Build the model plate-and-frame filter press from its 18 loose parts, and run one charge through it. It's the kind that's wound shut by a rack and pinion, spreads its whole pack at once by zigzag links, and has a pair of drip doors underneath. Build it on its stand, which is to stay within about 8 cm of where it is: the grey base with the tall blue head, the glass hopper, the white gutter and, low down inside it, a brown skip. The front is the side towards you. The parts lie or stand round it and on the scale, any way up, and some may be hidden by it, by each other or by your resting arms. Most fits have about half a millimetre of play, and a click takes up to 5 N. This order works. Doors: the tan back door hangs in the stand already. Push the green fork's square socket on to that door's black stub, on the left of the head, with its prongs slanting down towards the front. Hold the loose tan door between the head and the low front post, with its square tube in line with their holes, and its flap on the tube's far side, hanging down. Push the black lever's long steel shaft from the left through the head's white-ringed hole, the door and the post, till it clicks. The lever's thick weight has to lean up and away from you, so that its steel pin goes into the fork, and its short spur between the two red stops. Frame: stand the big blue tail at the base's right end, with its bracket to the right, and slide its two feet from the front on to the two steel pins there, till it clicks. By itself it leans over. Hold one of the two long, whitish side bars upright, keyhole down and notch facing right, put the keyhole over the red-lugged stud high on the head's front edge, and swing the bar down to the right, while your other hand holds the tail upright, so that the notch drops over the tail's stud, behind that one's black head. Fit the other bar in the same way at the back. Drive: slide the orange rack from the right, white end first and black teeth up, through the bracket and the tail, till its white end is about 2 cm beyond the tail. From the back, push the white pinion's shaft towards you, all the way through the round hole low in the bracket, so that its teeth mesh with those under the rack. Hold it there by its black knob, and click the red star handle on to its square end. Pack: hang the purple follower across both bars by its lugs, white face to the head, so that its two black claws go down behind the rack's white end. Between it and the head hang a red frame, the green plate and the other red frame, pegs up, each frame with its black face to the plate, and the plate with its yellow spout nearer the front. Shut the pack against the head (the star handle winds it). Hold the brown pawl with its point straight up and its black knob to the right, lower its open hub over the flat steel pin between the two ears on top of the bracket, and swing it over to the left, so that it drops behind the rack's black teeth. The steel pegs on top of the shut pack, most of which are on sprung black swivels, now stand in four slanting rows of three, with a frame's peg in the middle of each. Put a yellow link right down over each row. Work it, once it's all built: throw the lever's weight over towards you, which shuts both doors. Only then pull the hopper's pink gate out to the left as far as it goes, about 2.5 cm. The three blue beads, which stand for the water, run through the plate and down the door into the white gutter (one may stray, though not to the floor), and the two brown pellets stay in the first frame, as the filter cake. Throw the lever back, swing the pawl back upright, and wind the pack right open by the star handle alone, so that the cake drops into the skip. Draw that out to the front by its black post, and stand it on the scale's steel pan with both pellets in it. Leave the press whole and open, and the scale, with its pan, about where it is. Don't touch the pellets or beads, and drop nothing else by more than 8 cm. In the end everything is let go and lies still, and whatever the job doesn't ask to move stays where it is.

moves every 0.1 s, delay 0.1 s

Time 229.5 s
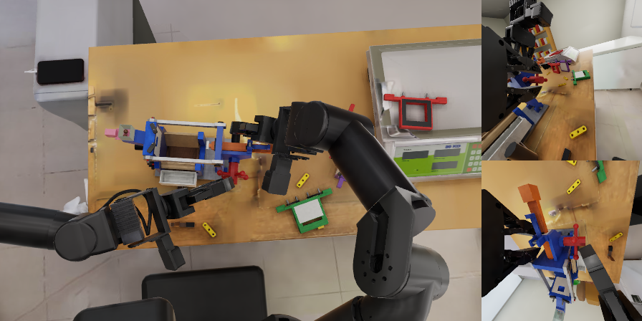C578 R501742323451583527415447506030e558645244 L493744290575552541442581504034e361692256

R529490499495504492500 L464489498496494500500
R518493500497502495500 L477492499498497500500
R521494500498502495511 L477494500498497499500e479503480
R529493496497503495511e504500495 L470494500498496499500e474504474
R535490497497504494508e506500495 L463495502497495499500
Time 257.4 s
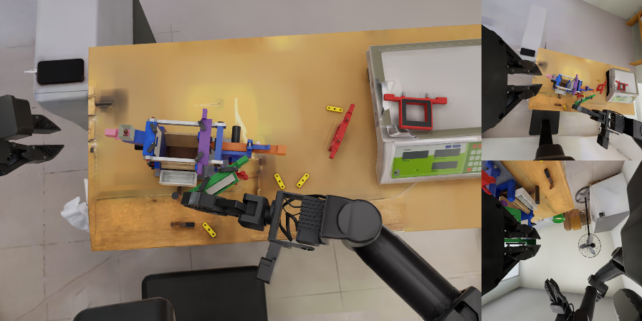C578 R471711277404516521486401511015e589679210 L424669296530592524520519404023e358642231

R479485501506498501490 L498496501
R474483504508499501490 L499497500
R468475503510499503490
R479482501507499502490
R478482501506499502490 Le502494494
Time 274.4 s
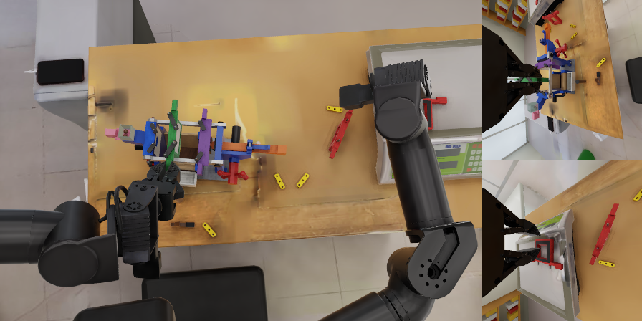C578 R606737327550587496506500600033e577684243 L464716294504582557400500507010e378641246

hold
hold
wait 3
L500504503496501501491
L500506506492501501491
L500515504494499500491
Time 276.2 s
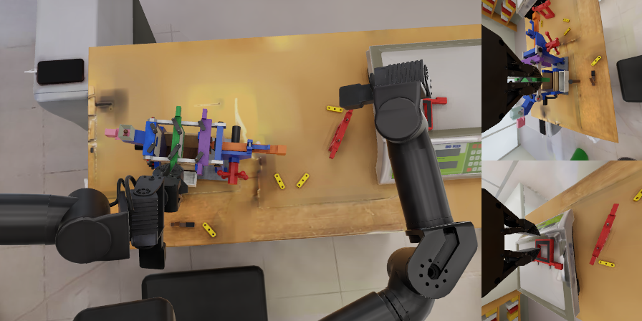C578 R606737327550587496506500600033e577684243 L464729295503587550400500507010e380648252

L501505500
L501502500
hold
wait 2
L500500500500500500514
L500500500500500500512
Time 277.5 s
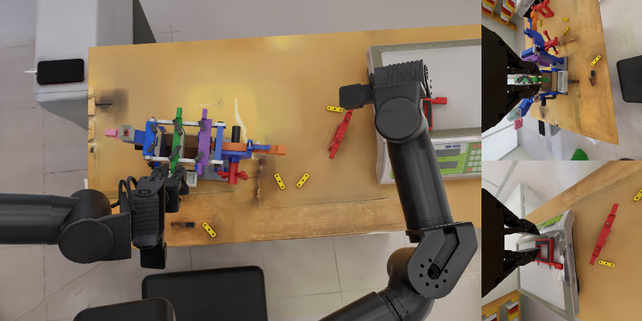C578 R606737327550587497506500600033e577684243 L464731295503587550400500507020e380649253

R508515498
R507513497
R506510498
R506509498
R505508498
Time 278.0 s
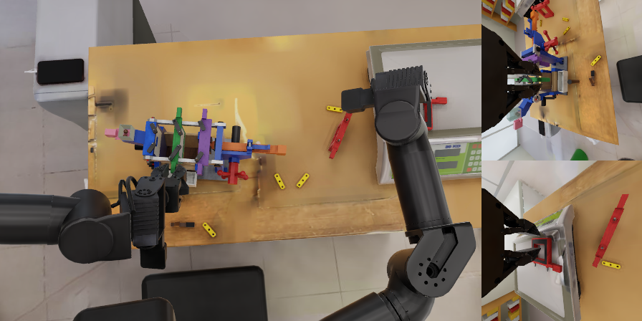C578 R609742327550586498506499600033e577685242 L464731295503587550400500507020e380649253

R504507498
R503505498
R503505498e500495499
R504506498e500494500
R505502498
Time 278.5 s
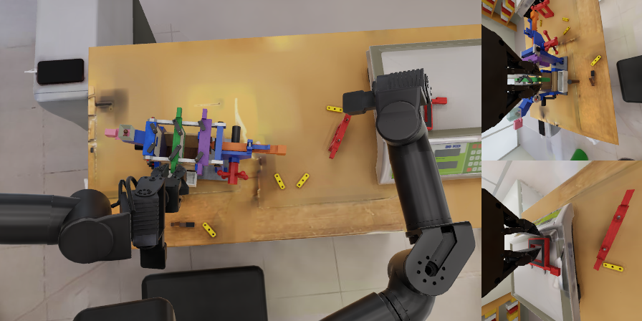C578 R610745327550587497506499600033e577685242 L464731295503587550400500507020e380649253

R502500500500500500467
R500500500500500500467
R500500500500500500476
R500500500500500500480
R500500500500500500480
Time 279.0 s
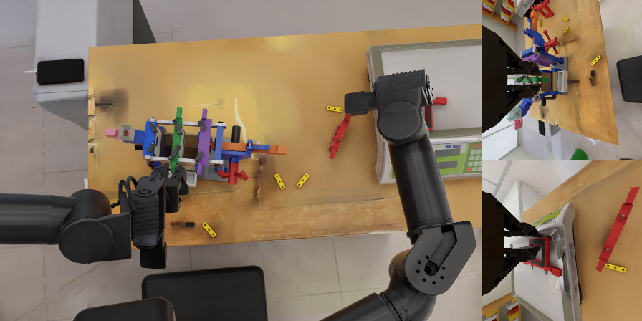C578 R611746327550586497507499600021e577685242 L464731295503587550400500507020e380649253

R500500500500500500480
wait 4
R500500500500500500514
R500500500500500500511
R500500500500500500509
hold
hold
hold
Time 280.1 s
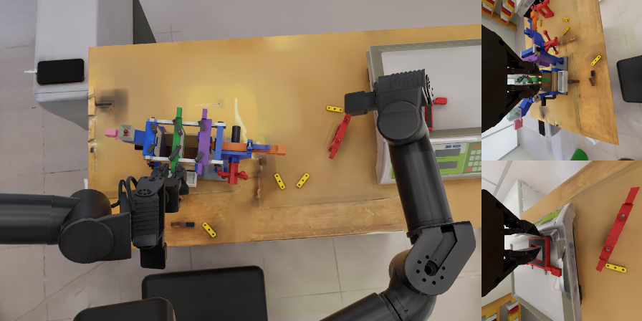C578 R611746327550586497507499600030e577685242 L464731295503587550400500507020e380649253

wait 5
R495491500
R489481500
R485471510
R484468519
R489476527
R495488527
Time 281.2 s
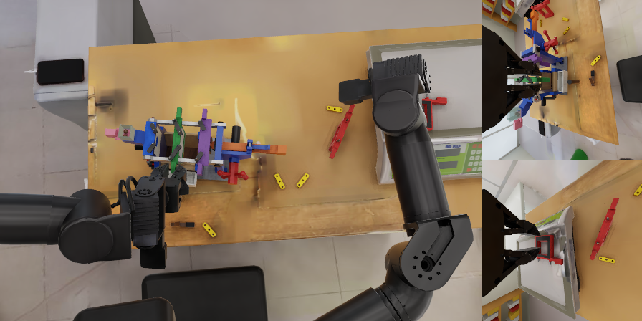C578 R606735331550586497506500600030e574681247 L464731295503587550400500507021e380649253

R499494523
R500496519499500500500
R500497514
R502503507
R504507502
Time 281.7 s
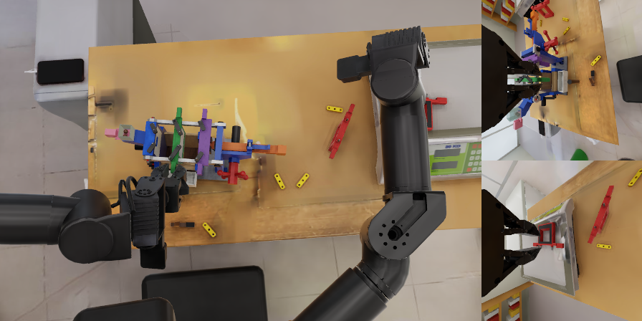C578 R605732341550587497506500600030e563679258 L464731295503587550400500507021e380649253

R505508500
R504507500e497497502
R503507500e497497502
R506503499
R504504500
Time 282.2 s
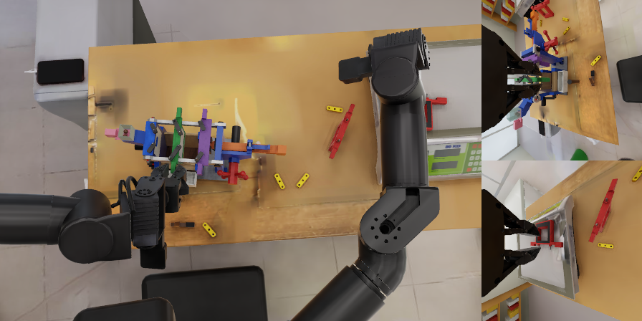C578 R606736342550587497506500600030e561680259 L464731295503587550400500507021e380649253

R503504500
R501502500
hold
hold
hold
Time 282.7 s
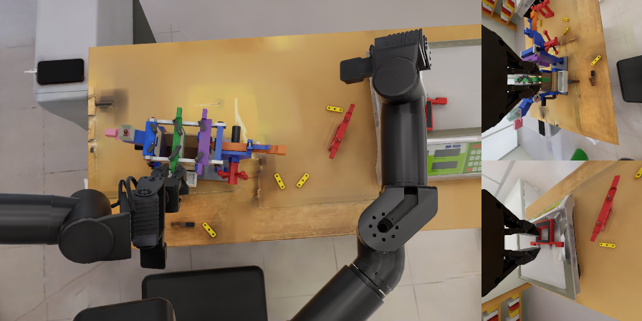C578 R607737342550587497506500600030e561680259 L464731295503587550400500507021e380649253

hold
R504508500
R506514500
R506513499
R505510499
R504508500
R504508499
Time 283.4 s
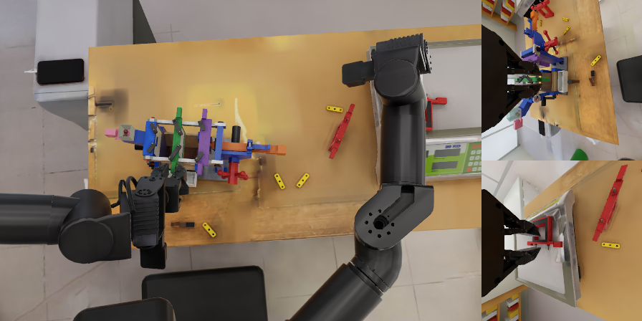C578 R610741342550587497506500600030e560682260 L464731295503587550400500507021e380649253

R503507500
R504506499
R502504499
R502504499
R503505500
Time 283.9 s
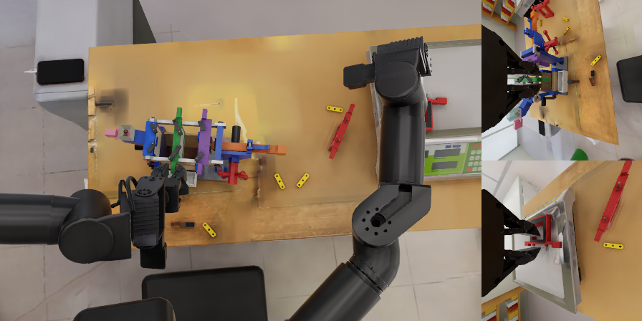C578 R611744342550587497506500600030e560683260 L464731295503587550400500507021e380649253

R504505499
R502502500500500500470
R500501500500500500470
R500500500500500500478
R500500500500500500488
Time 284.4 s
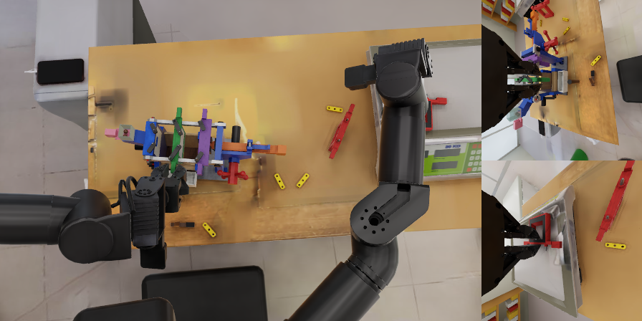C578 R612745342550587497506500600013e559684261 L464731295503587550400500507021e380648252

R500500500500500500488
R500500500500500500488
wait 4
R500488500 L500489494
R500476500 L499478488
R497474500502497503490 L500466491501502495500
R495480500503493506490 L501462497502503489500
R495483497503491507490 L501460500502503487500
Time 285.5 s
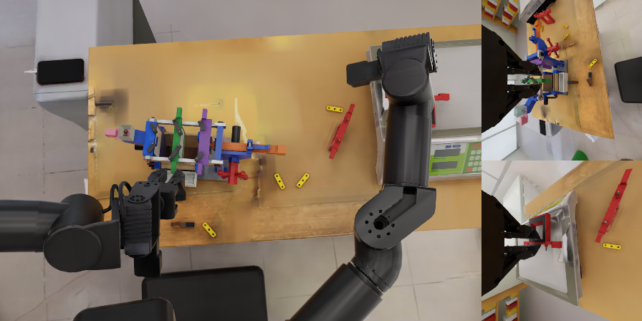C578 R611739342548588499503499600013e561681259 L464722291508586550400504509021e377647249

R497488499503494505490 L500473500501502492500e478507493
R490487499503494505490 L500473504501502491500e480510496
R483485499504491506490 L502470507500503488500
R481482498505490508490 L501462511500502487500
R477481497505490508490 L501462511500503486500
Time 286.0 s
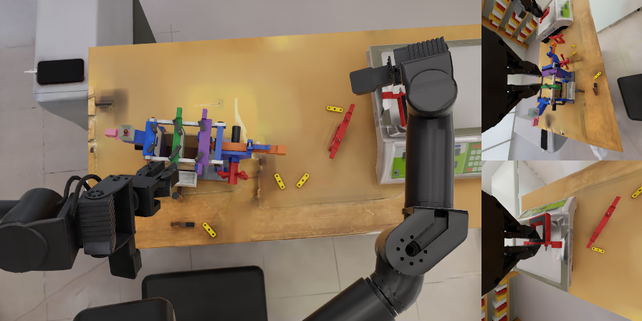C578 R605733341537592510488494599013e570677251 L465707293526583550404522515021e364649245

R471480497506490508490 L502462512501503485500
R471481498506490507490 L500467512500502487500
R471483498506491507490 L501474510500503488500e487516499
R468484498506492507490 L501477509500503488500e487518501
R467483498506492506490 L500480509499503487500
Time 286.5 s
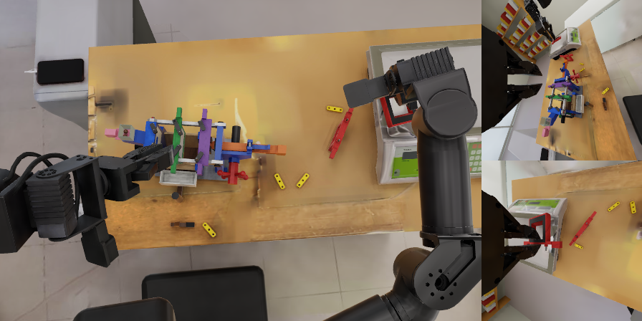C578 R591725339522595523474483595013e577676241 L467691297548574548412543522021e357654242

R478488499504495504490 L499486507499502492500
R478488499505495504490 L497495505
R471487498506494505490
R466485497506493506490
R477489498504495504490
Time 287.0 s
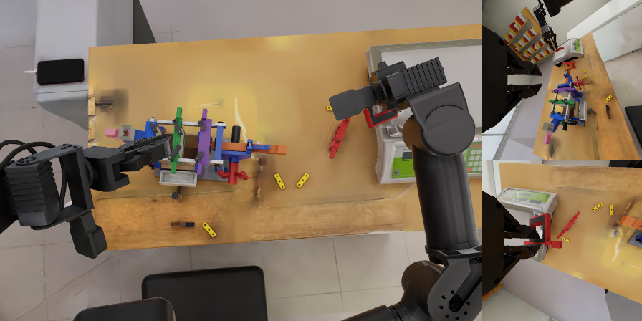C578 R576719338510594533465472590013e581677235 L467686299555569546417550523021e354658242

R478490498505496503490
R471489498506495504490
R464486497506493505490
R477490498504496503490
R478490498505496503490
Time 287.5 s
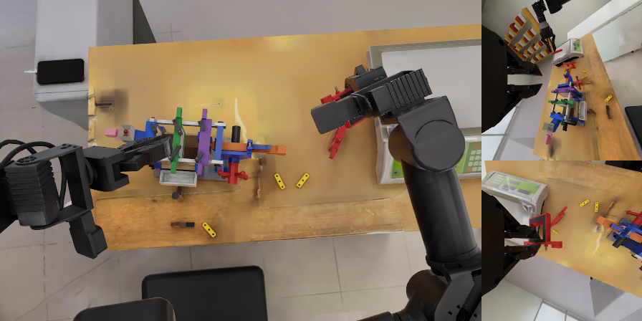C578 R562714337500591541459463583013e583678231 L467686299555569546417551523021e354658242

R471489498506495504490
R465487497506494504490
R476491498504496503490
R477491498505496503490
R471490498506495504490
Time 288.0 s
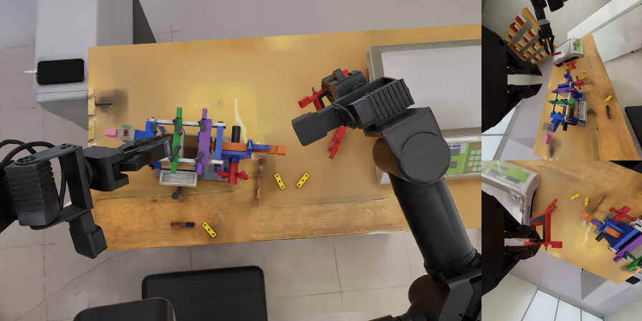C578 R548710336491587548455454576013e584678229 L467686299555569546417551523021e354658242

R464488496507494504490
R477491497505496502490e501506499
R477492497505496502490e501507499
R471494497505495504490
R464492495506494504490
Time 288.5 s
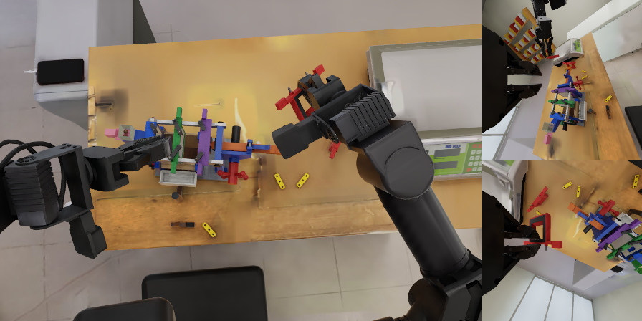C578 R533706335481581555452444567013e585680228 L467686299555569546417551523021e354658242

R477493497505497502490
R477494497505496502490
R471492497507495503490
R465491495507494503490
R477494496505496502490
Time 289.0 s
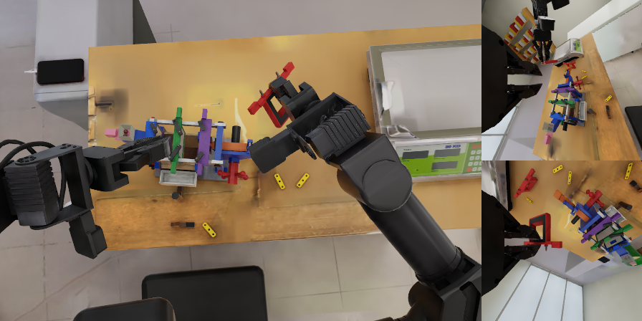C578 R518702333472574561450434557013e585680228 L467686299555569546417551523021e354658242

R476494496505495502490
R469493496507494503490
R464492494509493503490
R476495496506495502490
R476495495506495502490e500506503
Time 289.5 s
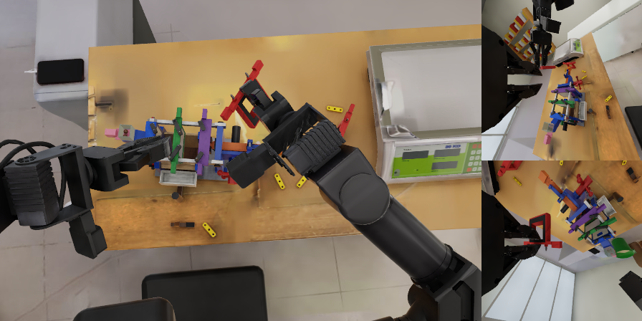C578 R504699331462565566449426544013e585681228 L467686299555569546417551523021e354658242

R469493495509493503490e499508503
R464495492509491503490
R469497492510491502490
R472496492511490502490
R479499492508492502490
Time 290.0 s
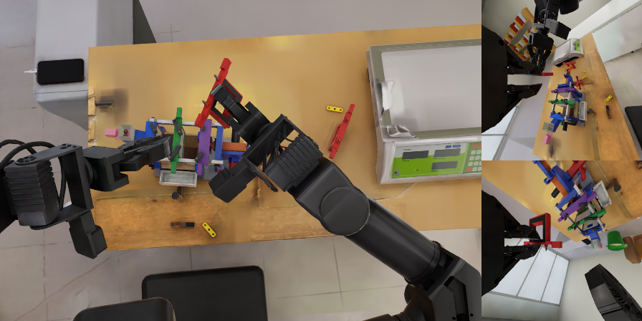C578 R488696328450551570448418523013e584683229 L467686299555569546417551523021e354658242

R485501492509492501490
R487501491511491501490
R493503493508493501490
R496500495503497500490
R497496497
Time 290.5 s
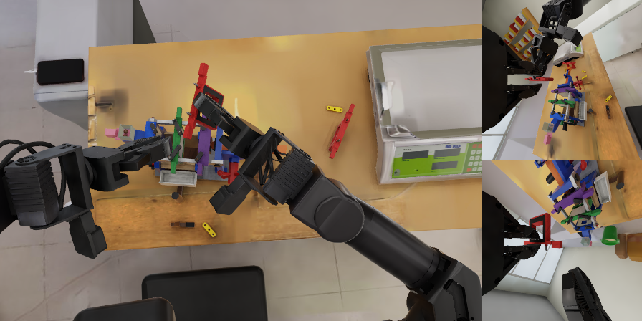C578 R481695325439539569448415503013e586685226 L467686299555569546417551523021e354658242

R496494497
R496493497
R496493496
R496493497
R496493497
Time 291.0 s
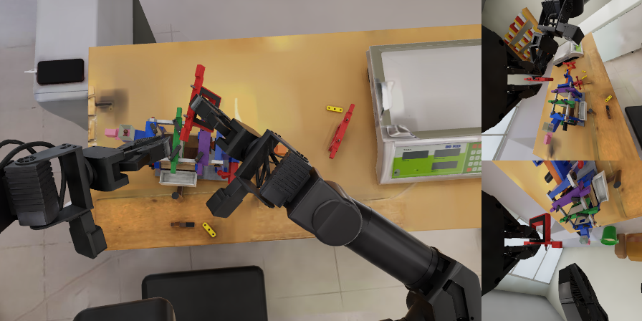C578 R479694323439540569448415503013e585684227 L467686299555569546417551523021e354658242

R498495498
R499497499
hold
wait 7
L506506504500500500506
L510511507500500500506
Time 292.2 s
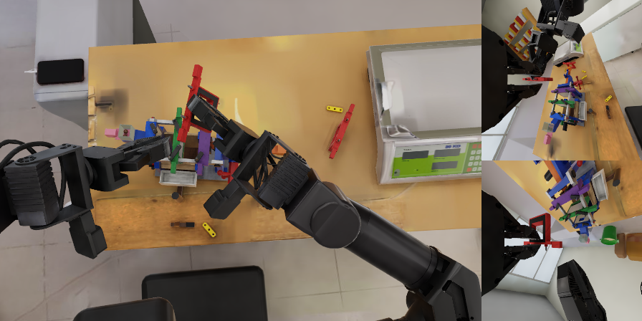C578 R479692323439539569448415503013e585684227 L467686300555569546417551523021e354658242

L512514506
L508510504
L506508503
L505507505
L505508504
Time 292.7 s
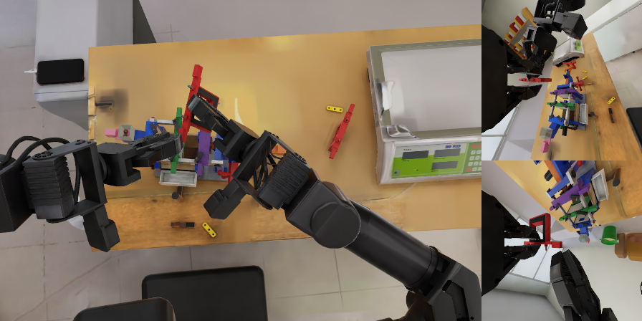C578 R479692323439539569448415503013e585684227 L471690302555569546417551523026e357658245

L505508504
L505507503
L505506503
L505506504
L503505502500500500474
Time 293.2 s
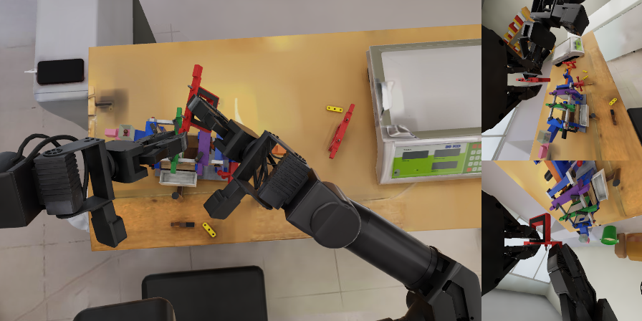C578 R479692323439539569448415503013e585684227 L473693304555569546417551523026e358659246

L501503501500500500474
L501502500500500500483
L501501500500500500491
L500501500500500500491
L500501500500500501491
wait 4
R500499500500500500516
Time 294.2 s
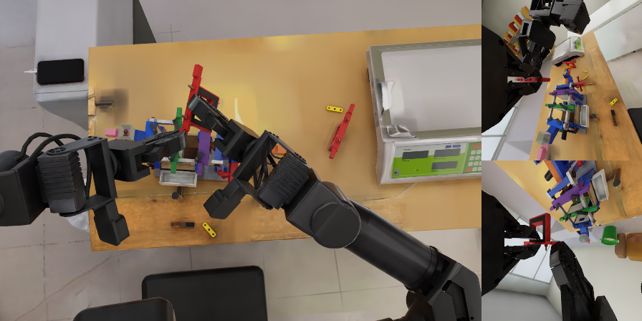C578 R479692323439539569448415503013e585684227 L474694304555569546417551523010e359659247

R500499500500500500516
R500499500500500500514
R501500500500500500506
hold
hold
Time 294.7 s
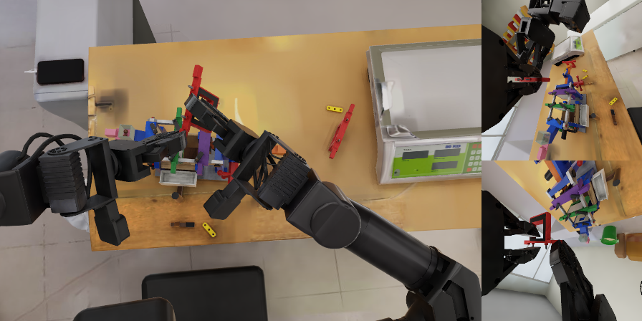C578 R478692322439539569448415502027e585684227 L474694304555570546417550523010e359659247

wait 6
R507496492 L493504508
R515491484 L486509517
R524487483496500495500 L479512517499497505491
R530486485493501491500 L477513510499495511491
R520485495497501494500 L488506503500497508491
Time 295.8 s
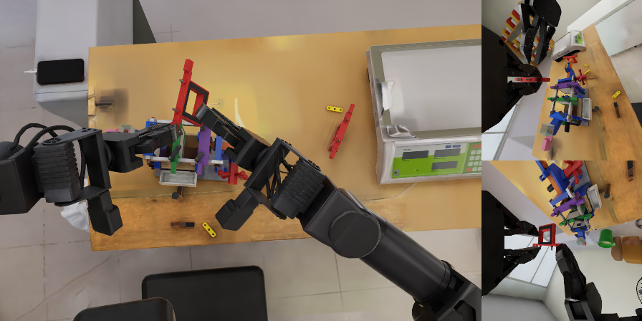C578 R486690316441546566444418507027e587683221 L468698309550573547414546521010e358660247

R521495502497501495500 L493502496500498507491
R529507504494500493500 L490503491500497510491
R536507507494501492500 L490503488500497512491
R524504506497501495500 L494502492500498507491
R522506506497500496500 L494501491500498507491e505496501
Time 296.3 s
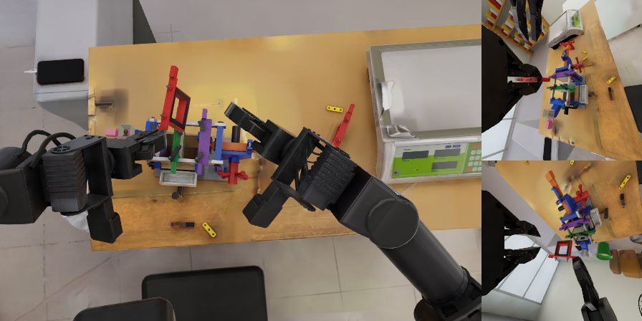C578 R499690317448558563434426514027e587682220 L462699306535580549406531517010e361655246

R528512507496500494500 L491504488500496511491
R533515511495501493500 L494504484500497511491
R521511507496501495500 L496502489500499507491
R520512507496501496500 L495504491499498508491
R526516508496500494500 L493508489499496511491
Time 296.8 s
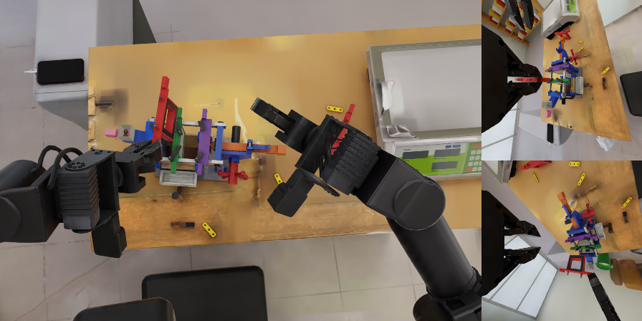C578 R512695320454566559428433518027e587682221 L459701301520584550402516512010e364652246

R532519511495501493500 L494509486499497512491
R520513507496501496500 L496506490500499508491
R519514507497500496500 L498507496500499504491
R525518509496500494500 L498511498500498503491
R531521511495501494500e496507514 L498514498499499504491
